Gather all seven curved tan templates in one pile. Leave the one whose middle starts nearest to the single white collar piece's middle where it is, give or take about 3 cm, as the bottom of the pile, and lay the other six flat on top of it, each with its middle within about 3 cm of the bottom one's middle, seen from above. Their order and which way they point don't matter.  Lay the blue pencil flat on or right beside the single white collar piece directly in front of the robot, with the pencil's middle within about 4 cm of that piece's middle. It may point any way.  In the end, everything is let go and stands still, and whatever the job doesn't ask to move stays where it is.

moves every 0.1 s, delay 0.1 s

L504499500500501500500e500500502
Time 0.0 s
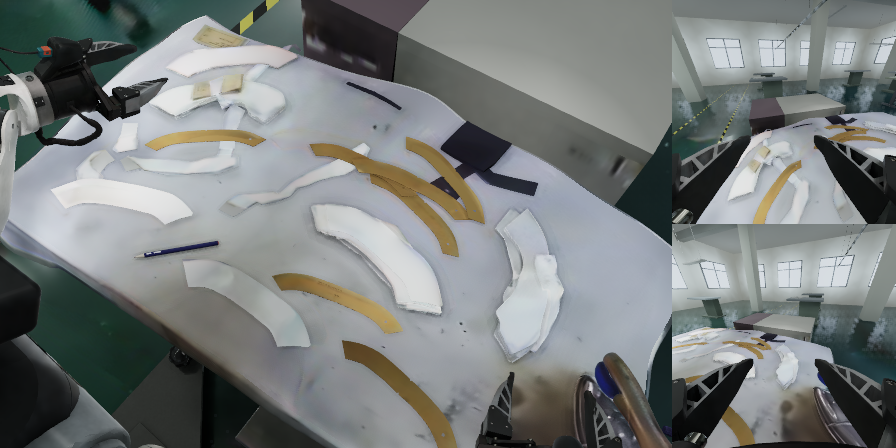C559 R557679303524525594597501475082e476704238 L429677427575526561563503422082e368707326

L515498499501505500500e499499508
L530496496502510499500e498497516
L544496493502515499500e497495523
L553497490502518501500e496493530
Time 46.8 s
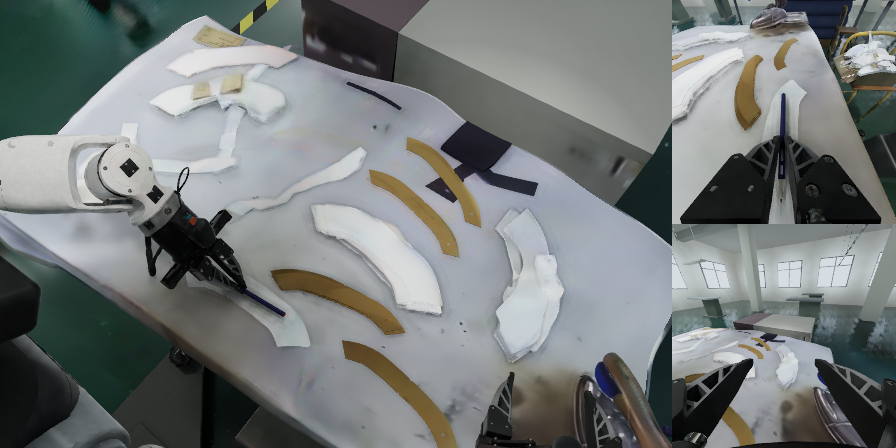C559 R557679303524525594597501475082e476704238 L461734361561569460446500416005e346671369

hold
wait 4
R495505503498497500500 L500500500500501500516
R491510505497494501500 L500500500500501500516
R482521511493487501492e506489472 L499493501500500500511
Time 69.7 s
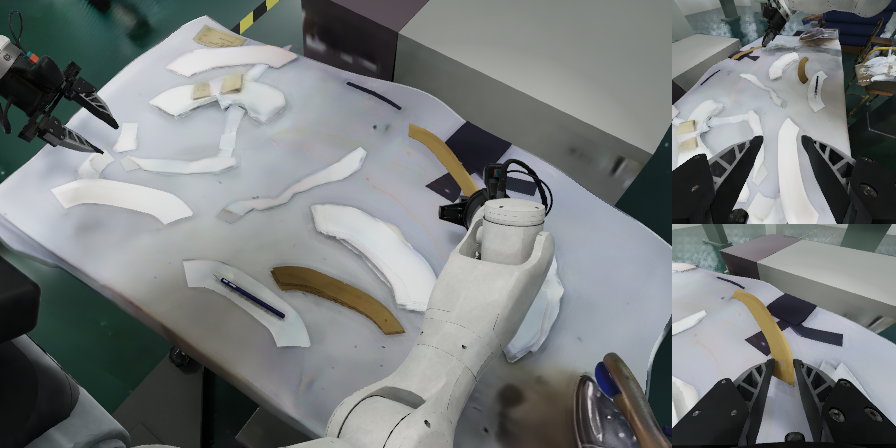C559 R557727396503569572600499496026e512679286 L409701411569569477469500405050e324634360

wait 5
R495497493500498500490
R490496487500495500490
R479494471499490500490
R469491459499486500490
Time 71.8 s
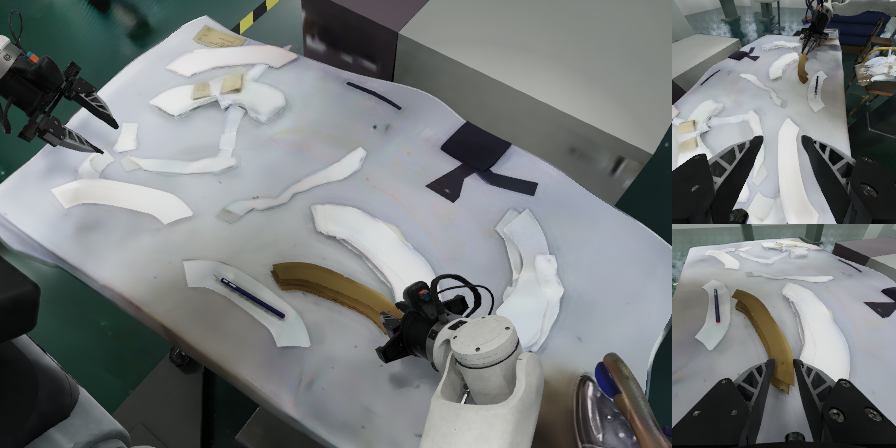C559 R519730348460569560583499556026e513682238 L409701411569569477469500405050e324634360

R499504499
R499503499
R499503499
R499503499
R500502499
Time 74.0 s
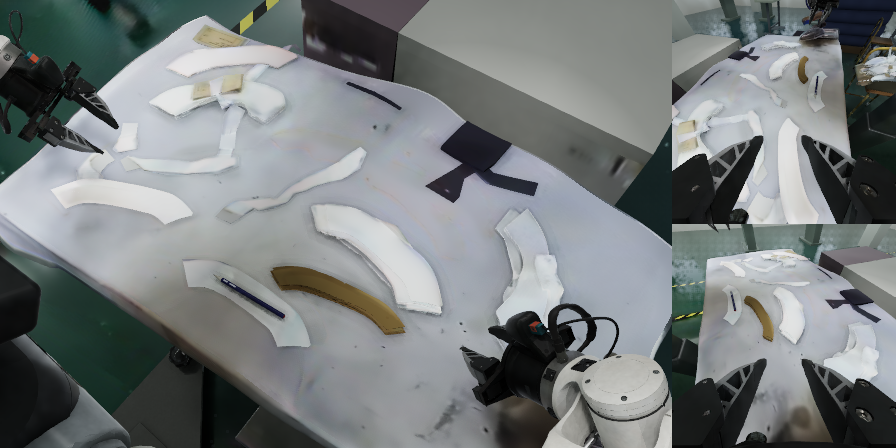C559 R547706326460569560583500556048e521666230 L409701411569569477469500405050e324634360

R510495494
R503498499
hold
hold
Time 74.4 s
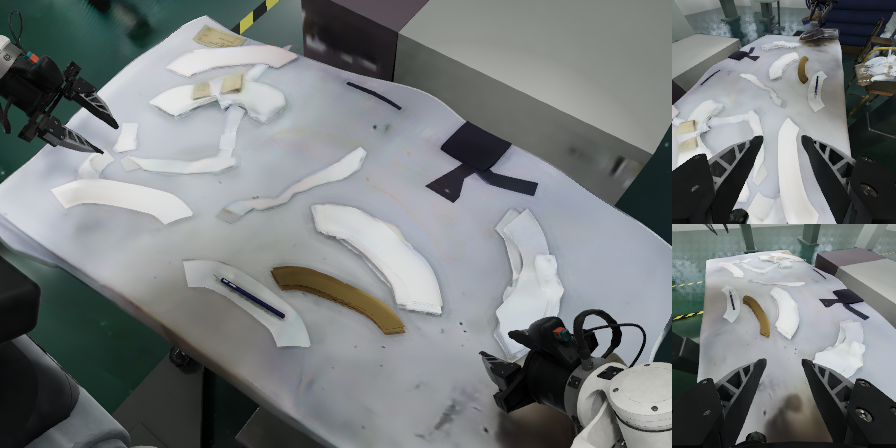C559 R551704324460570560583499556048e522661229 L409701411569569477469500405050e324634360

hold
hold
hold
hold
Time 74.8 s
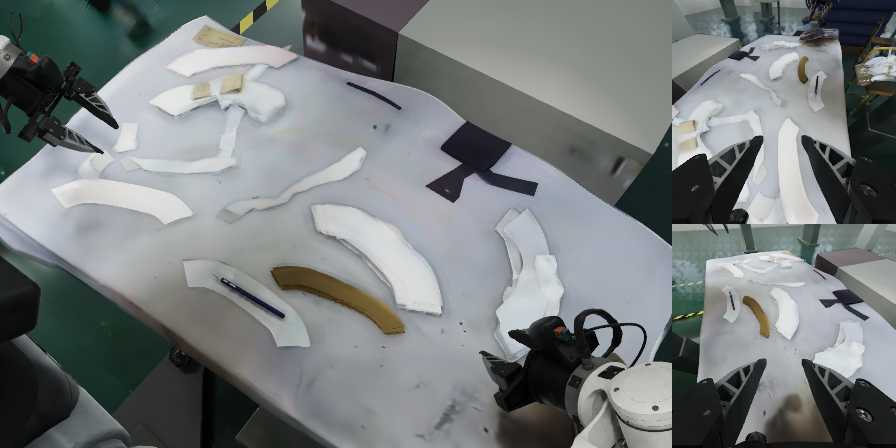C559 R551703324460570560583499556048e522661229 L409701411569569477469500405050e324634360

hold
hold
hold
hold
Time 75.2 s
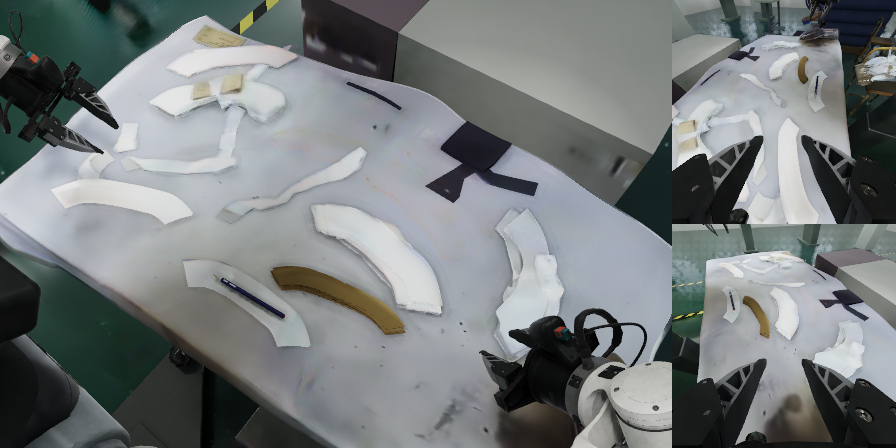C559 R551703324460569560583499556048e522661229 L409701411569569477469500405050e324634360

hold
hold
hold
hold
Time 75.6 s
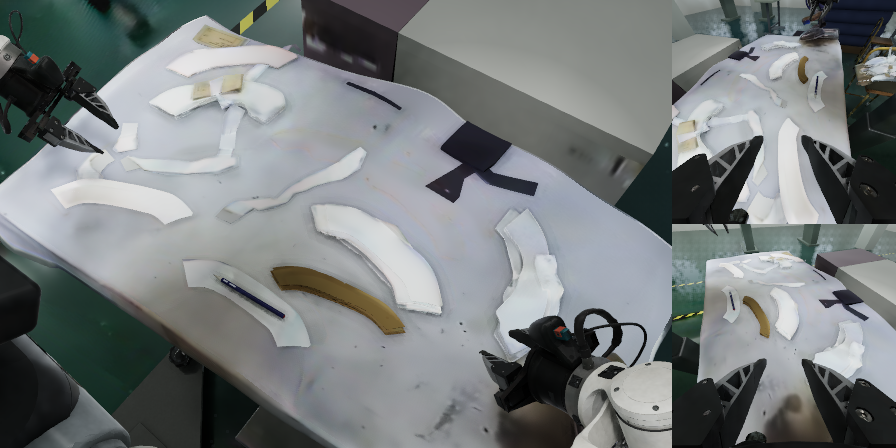C559 R551703324460569560583499556048e522661229 L409701411569569477469500405050e324634360

done
